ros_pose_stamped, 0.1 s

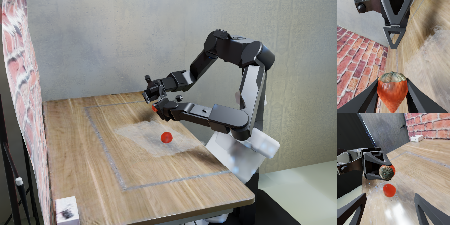R 418 -104 179, 32 94 -14, 85 -35 -39, 74. L 439 -7 168, 32 -93 -15, -45 -2 -89, 38. Camera 984 1688 792, -32 -88 -34, -94 34 0
right_pose: {position: {x: 0.4185, y: -0.1039, z: 0.1793}, orientation: {x: -0.692, y: -0.305, z: -0.444, w: 0.480}}
right_gripper: {position: 0.0738}
left_pose: {position: {x: 0.4394, y: -0.0067, z: 0.1684}, orientation: {x: 0.288, y: -0.700, z: 0.652, w: 0.036}}
left_gripper: {position: 0.0381}

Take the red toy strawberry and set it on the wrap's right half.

right_pose: {position: {x: 0.4194, y: -0.0988, z: 0.1799}, orientation: {x: -0.688, y: -0.308, z: -0.444, w: 0.484}}
right_gripper: {position: 0.0752}
left_pose: {position: {x: 0.4419, y: -0.0192, z: 0.1652}, orientation: {x: 0.270, y: -0.707, z: 0.653, w: 0.035}}
left_gripper: {position: 0.0000}
